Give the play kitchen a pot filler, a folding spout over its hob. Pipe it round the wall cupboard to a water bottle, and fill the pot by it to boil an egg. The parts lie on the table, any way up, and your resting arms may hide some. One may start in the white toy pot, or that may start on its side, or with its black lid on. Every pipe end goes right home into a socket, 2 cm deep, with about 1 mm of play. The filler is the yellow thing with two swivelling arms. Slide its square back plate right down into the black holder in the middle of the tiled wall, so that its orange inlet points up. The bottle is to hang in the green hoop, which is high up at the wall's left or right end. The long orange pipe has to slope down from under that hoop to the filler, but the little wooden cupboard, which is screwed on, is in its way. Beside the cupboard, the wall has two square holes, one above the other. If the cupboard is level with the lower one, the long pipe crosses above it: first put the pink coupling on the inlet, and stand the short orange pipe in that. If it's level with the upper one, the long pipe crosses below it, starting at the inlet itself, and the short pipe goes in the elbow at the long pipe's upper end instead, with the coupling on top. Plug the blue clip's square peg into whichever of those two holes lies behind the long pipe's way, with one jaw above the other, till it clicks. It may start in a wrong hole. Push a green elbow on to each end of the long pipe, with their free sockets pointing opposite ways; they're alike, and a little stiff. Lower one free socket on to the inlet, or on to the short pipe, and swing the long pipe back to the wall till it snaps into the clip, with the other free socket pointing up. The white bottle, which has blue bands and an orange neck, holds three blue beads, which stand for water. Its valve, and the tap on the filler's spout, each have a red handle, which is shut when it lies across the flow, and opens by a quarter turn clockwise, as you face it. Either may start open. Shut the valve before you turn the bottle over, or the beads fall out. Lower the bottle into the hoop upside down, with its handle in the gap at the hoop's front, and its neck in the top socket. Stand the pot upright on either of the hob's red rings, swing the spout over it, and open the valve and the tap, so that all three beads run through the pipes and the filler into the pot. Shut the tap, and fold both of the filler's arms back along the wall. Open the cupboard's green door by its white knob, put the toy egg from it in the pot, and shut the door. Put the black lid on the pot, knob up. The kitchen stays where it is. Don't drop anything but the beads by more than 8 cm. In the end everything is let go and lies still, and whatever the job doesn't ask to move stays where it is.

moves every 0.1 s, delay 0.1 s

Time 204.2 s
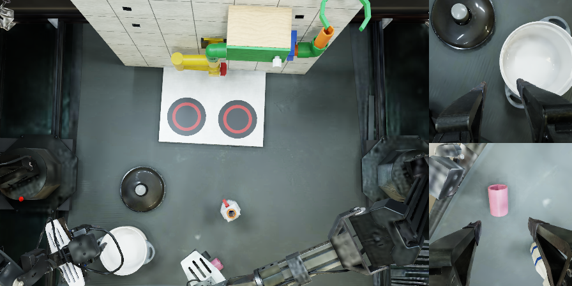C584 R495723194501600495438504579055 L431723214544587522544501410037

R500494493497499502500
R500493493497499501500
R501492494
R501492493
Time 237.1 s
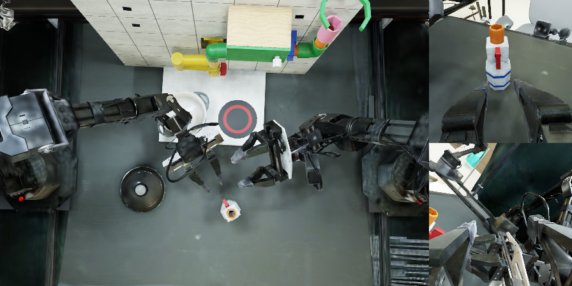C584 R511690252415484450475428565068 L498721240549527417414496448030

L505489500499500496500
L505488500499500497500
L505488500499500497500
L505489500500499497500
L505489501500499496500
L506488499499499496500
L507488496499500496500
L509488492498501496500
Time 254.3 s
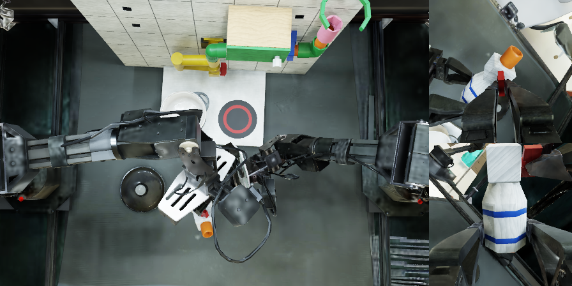C584 R488689241414483451480425563046 L492677231503583444444455430007

L500487498494485510494
L500487497494485510495
L500487497494485510495
L500487498494486511494
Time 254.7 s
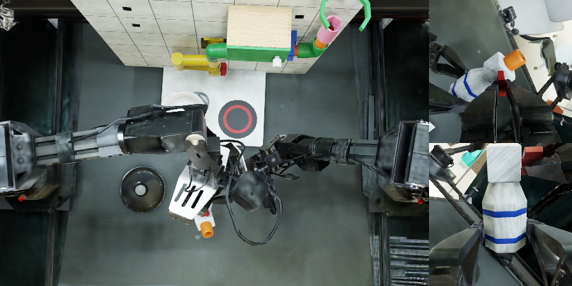C584 R488689241414483451480425563046 L492676230501580440468444424007

L500487497494486511494
L500487497494486510494
L499487497494486510494
L500487497494485510495
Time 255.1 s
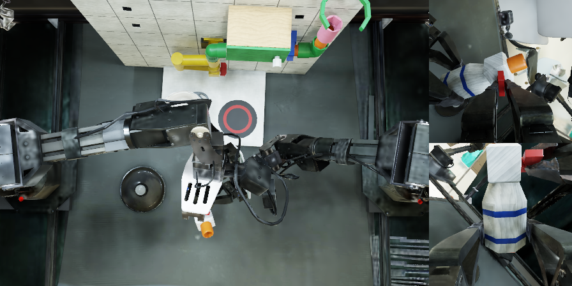C584 R488689241415482451480425563046 L492676230499577436493436423007

L500486498494485510494
L499488498494485511495
R499502501 L499488498493485511494
L499488499494488508495
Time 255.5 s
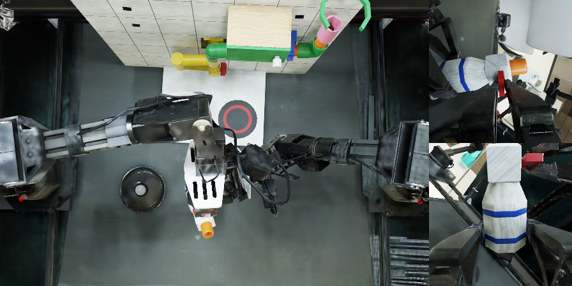C584 R488689241415482451480425563046 L492676230499573432521434428007

L499488498495491505494
R499502501 L499489498496495502494
R500502500 L499489498497497500494
R499502501 L499488498497498499494
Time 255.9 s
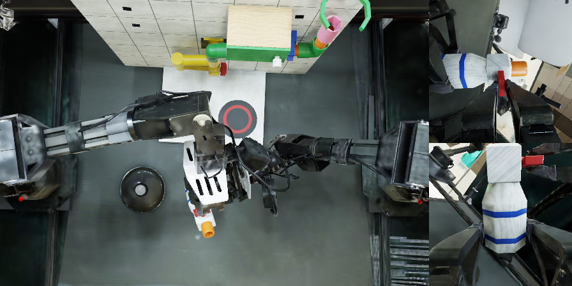C584 R488689241415482451480425563046 L493676230499572431528434431007

L499488498498499498494
R499502501 L498489498498499498494
L498488498498499498494
R499502501 L498488498498499498494
L498489498498499498494
L498488498498499498494
L497488498
L498488498498500498494
L498488498498500498494
L498487497498500498494
L498488498498500498494
L498487498498500498495
L498487498498500497494
L499488497498499498495
L498487497498500497495
L498487498498500497495
L498488497498500498495
L499487498498500497495
L499487498498500497495
L498487498498500497495
L499487497498500497495
L498487498498500497495
L498488497498500497517
L499488498498499498517
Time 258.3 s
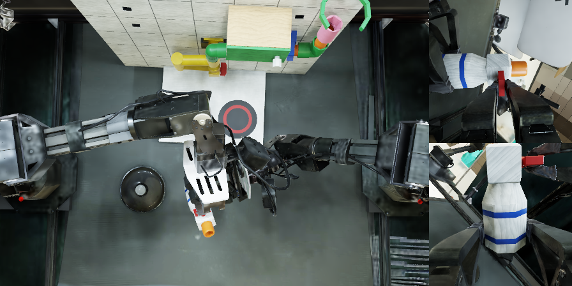C584 R488689241414483451479425563046 L493676231499572431529434431009

L498488497498500498513
R501497501 L499489497498500497500
R501496500 L499487499498501497500
R501496499 L499486501498501497500
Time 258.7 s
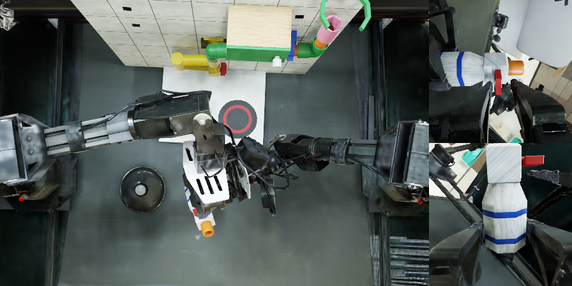C584 R488690241414483451479425563046 L493676230499572430530434432022

R505494502502501501490 L500481508498500497500
R510493503504501501490 L502475513498500496500
R521486505509501502490 L503470518498499493500
R530481508513501503490 L503468519498498491500
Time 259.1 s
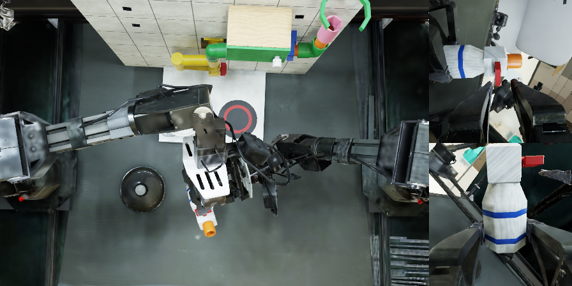C584 R491690242414486451479422559046 L492673234498571430530433432022

R536478510516501503490 L505470516497496487536
R538477511518502503490 L505473511497496483536
R532481507515501502490 L504475507498496483524
R531480508515501502490 L502475504498496482506
